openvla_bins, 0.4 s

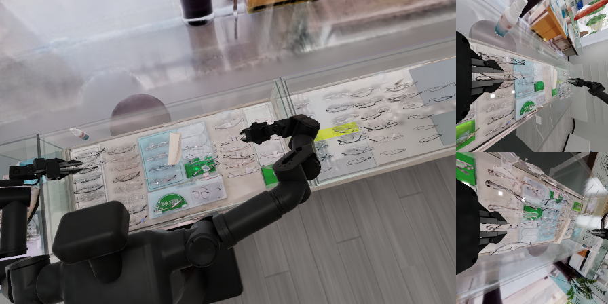R 71 -69 1170, -65 11 75, -24 -97 -6, 17. L -638 62 1143, 77 -10 64, 25 96 -15, 15. Camera 1155, -1 -24 -97

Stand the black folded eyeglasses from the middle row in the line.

128 128 128 128 129 129 0 124 128 124 128 128 128 39
